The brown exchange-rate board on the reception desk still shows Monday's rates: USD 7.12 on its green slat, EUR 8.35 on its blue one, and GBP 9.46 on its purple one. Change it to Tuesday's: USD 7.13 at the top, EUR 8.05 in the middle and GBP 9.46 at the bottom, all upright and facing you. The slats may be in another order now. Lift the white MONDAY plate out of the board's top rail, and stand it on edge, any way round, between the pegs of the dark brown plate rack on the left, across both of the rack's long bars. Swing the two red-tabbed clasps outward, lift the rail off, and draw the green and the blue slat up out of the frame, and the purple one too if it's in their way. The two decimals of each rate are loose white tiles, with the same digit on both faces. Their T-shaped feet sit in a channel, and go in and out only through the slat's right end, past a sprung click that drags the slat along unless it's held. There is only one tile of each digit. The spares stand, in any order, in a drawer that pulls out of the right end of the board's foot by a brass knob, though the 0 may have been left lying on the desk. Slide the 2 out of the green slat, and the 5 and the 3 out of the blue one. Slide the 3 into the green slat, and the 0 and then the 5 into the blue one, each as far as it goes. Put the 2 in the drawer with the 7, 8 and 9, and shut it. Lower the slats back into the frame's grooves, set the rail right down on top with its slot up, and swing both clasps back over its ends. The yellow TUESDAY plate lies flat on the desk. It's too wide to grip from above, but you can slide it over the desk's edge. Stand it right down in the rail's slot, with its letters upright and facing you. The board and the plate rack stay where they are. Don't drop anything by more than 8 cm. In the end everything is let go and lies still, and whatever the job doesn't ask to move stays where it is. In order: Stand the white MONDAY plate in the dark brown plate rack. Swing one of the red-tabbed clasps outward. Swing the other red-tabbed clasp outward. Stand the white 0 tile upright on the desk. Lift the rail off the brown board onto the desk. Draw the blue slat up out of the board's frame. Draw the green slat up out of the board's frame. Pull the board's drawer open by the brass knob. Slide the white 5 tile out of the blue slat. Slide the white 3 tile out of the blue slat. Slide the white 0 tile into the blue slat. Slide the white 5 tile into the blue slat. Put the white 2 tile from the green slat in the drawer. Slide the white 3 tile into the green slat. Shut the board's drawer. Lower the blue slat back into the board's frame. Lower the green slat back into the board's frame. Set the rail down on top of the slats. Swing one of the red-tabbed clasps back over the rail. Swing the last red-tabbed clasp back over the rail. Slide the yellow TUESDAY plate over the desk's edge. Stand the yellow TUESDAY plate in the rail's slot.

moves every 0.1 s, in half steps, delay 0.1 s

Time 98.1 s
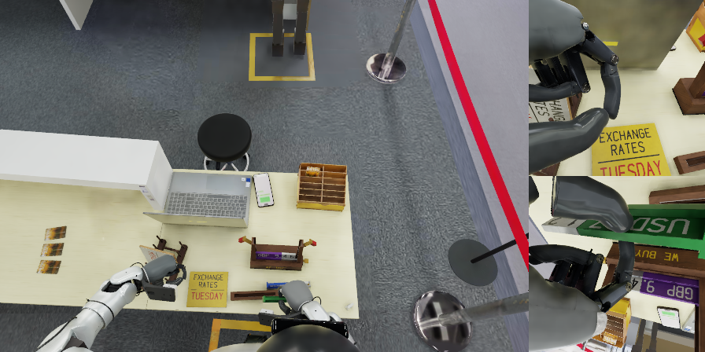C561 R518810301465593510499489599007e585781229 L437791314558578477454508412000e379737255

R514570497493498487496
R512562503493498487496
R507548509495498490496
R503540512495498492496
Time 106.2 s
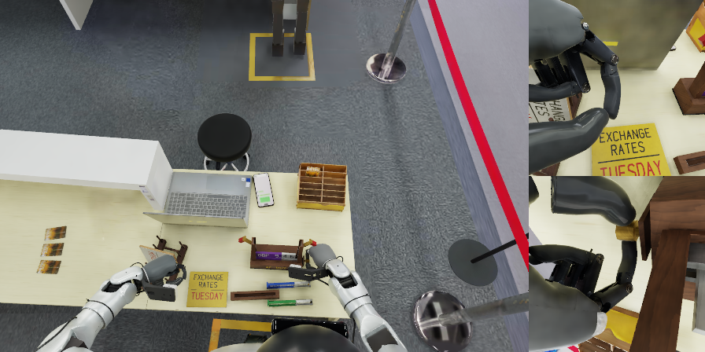C561 R546834341473596509505492600015e590774262 L437791314558578477454508412000e379737255

R540502496
R540502496
R542502496
R542504496
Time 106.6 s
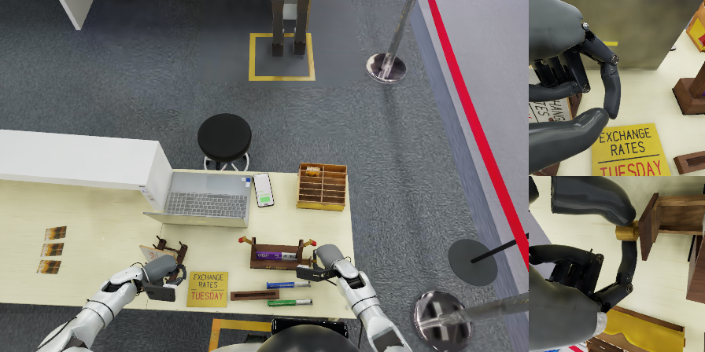C561 R554834341473596509505492600015e595774261 L437791314558578477454508412000e379737255

R542504498
R542502498
R544502496
R544502496
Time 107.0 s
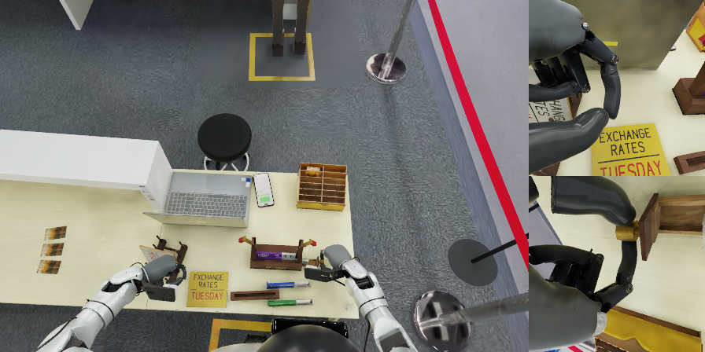C561 R562834341472596509505492600015e600774260 L437791314558578477454508412000e379737255

R544504498
R542504498
R528502497
R528502497
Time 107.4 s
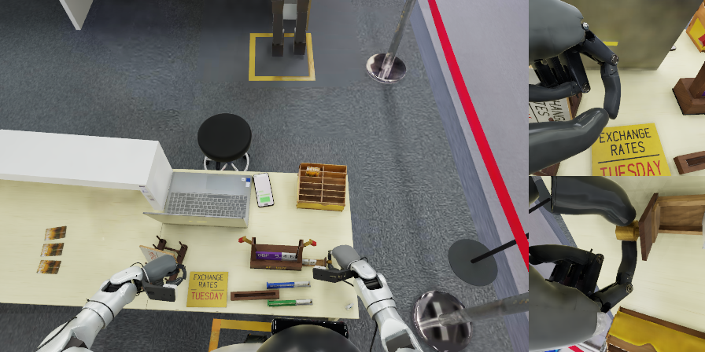C561 R568834340472596509505492600015e603774259 L437791314558578477454508412000e379737255

R528504497
R528504497
R520502498
R518502498
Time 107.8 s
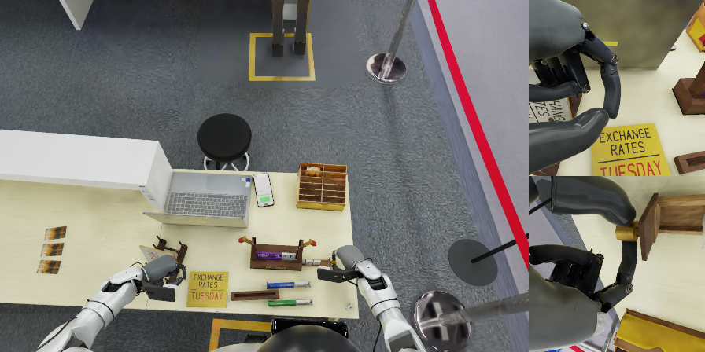C561 R572834340472596509505492600015e606773259 L437791314558578477454508412000e379737255

R518502498
R518502498
R516504499
R516504499
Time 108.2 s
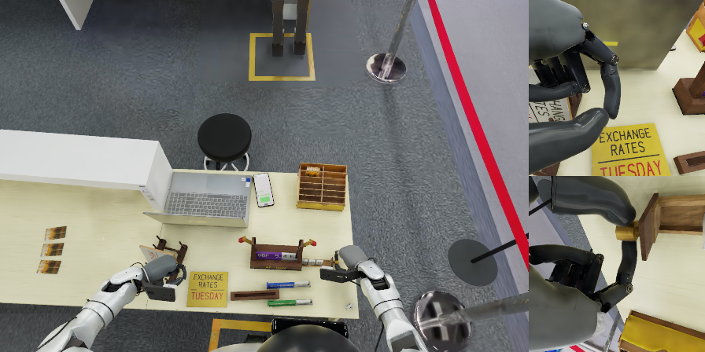C561 R575834340472596509505492600015e607773259 L437791314558578477454508412000e379737255

R518502498
R516502499
R510502499498502498504
R506502499
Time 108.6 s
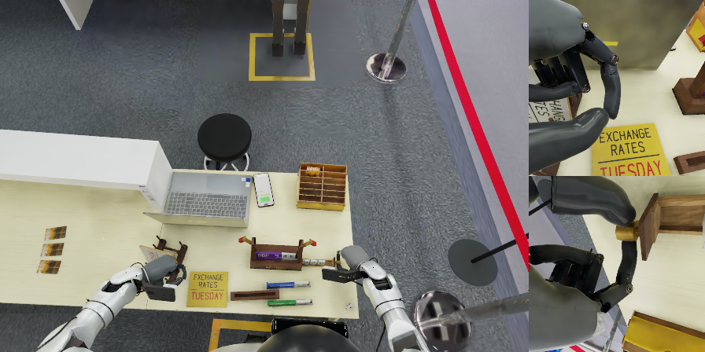C561 R576834340472596509505492600015e608773259 L437791314558578477454508412000e379737255

R506502499
R506502499
R506504499
R504502500500502498514
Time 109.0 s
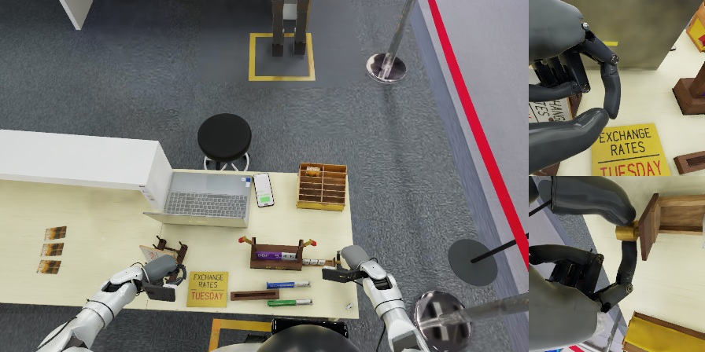C561 R577834340473596509505492600015e608772259 L437791314558578477454508412000e379737255

R504502500500502498509
R504502498
hold
hold
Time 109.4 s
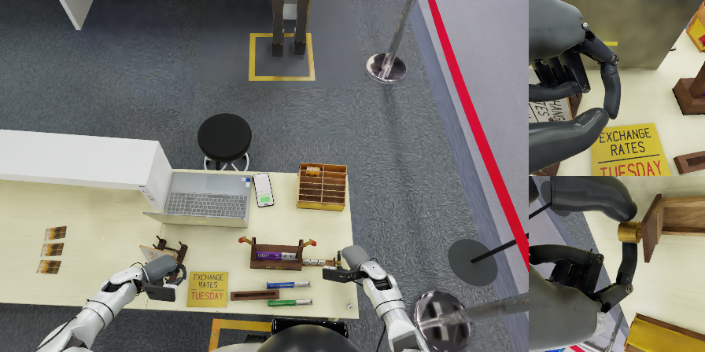C561 R577835340474596509506492600019e608773258 L437791314558578477454508412000e379737255

hold
R500500500500500500516
R500500500500500500516
R500500500500500500508
hold
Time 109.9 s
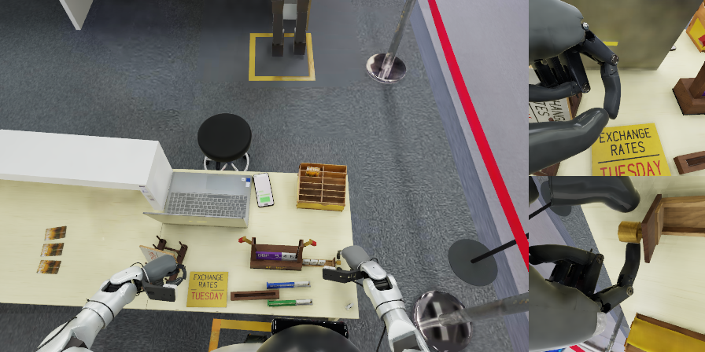C561 R577835340474596509506492600031e608773258 L437791314558578477454508412000e379737255

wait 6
R500494500 L512504501
R500488500 L522510500500500502500
R500486500 L530512499
R500486500 L530512501500500502500
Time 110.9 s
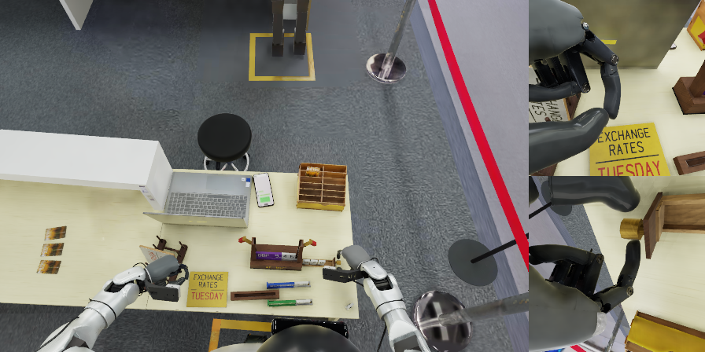C561 R577833340474596509506492600031e609773258 L439792314557579477454507411000e380738255

R500484500 L530512503
R500484500 L530512501502500500500
R500484500 L530512501
R502488500 L524508500500500500500
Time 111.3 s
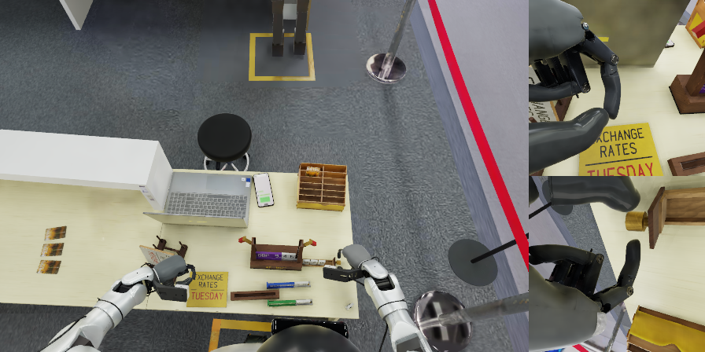C561 R577830340474596509506492600031e610773257 L444795315556580478455507411000e382741256

R496490498500498502500 L524508502500500502500
R489492495 L526510502
R485490493 L530512499502500500500
R487492491498498502500 L532512501502498502500
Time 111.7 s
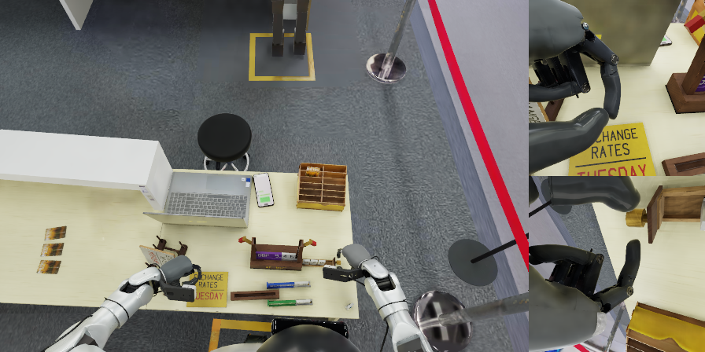C561 R576828339473596509505492600031e611773256 L449797315555581479455507411000e384744257

R487490491 L532512501
R487490493498498502500 L530512499
R485490493 L530512501
R489492495 L524508502500498502500
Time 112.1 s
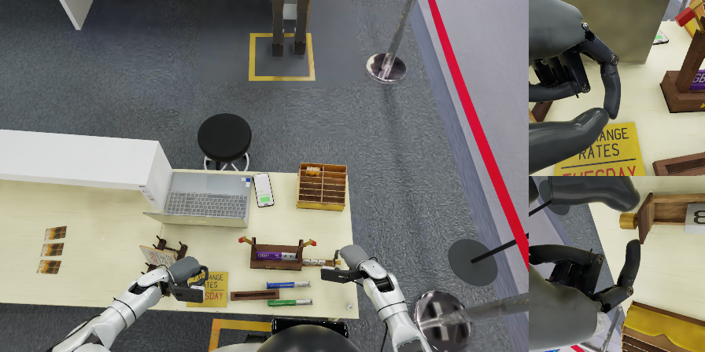C561 R573826337472596507503494600031e611773254 L455800315554581479456507411000e386747258

R485496491498498502496 L522508502e509506511
R477498488496496502500 L526510502
R472496484 L527508508502500502500
R470496485498496504500 L529510505
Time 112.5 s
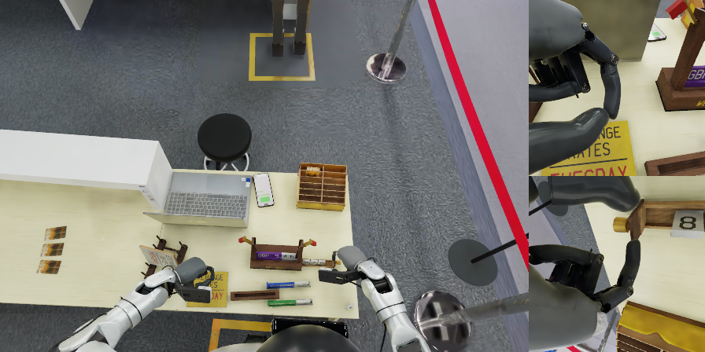C561 R570825336471596505502495600031e610773254 L459802315553582480456506410000e388749259

R470498485496496504500 L528512501502498500500
R470498485496496502500 L528512501
R470498485498496502500 L528512499500500502500
R475498486498496502500 L526512500
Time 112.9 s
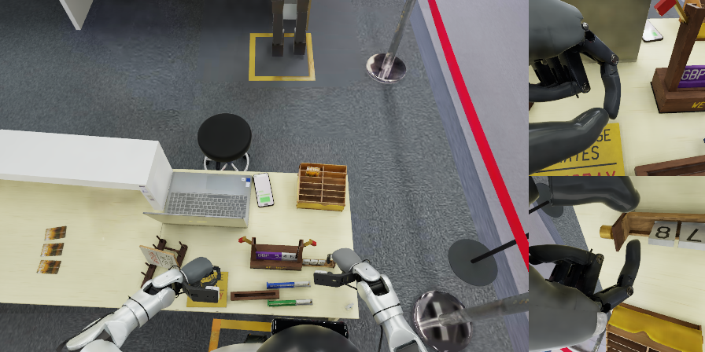C561 R565824333469595503500497600031e609774252 L464804316552583481457507410000e392752260

R473500486 L526510504
R471502487498498502500 L526512504500498502500
R470504485 L528512501
R472504484498498502500 L530512499502500502500
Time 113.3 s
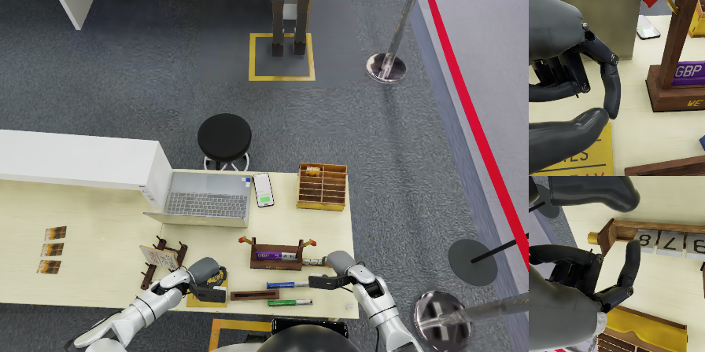C561 R561824330468595501498498600031e608775251 L469806316551584482458507410000e394754261

R470504485 L528512501
R470504485498498502500 L528512503
R470504485 L528512503500498502500
R475504486 L526508502
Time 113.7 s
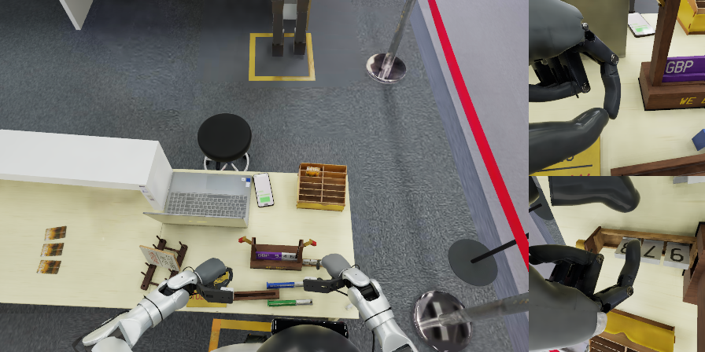C561 R555825327467594500497499600031e605776250 L474809316550585483458507410000e399757262

R475506486498498502495 L526508500
R473506486498498502495 L526512502502500502500
R472508484 L528512501
R470508485 L530510503
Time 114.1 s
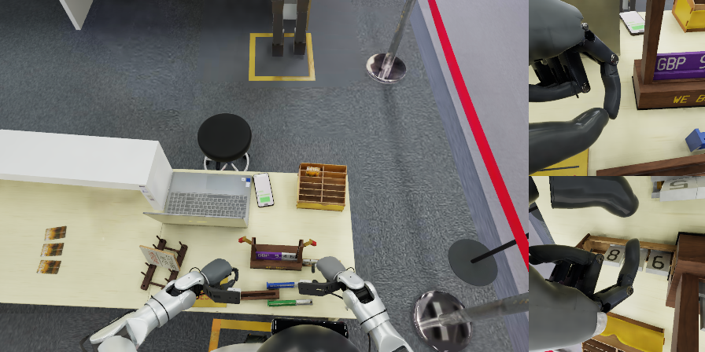C561 R550826325467594499497500600026e603777249 L479812317549586484458507409000e402759263

R470506485 L528512503500498502500
R471506487 L528512503
R471508487500498502500 L530510501
R475506486 L526508502
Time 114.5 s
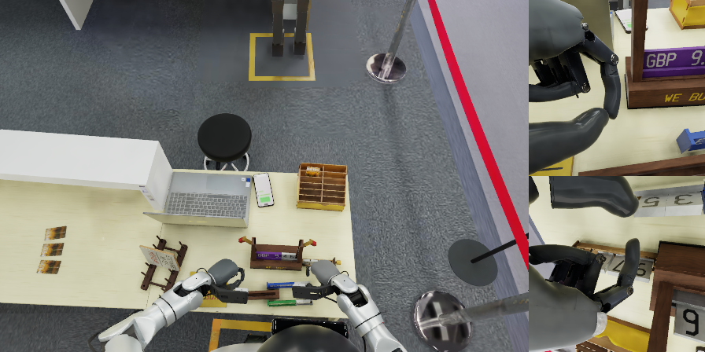C561 R545828322466594499496500600026e600778247 L484814317548586484459506409000e407761264

R485504491 L526510502502498502500
R494502497 L528512501
L532512501
L530512503502500502500
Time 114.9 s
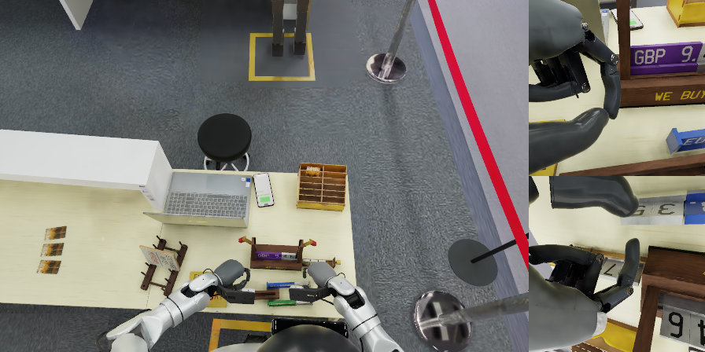C561 R543828321466594499496500600026e599779247 L489817317547587485460506409000e411763265

L530510503
L530510501
L530510501500498502500
L524508502
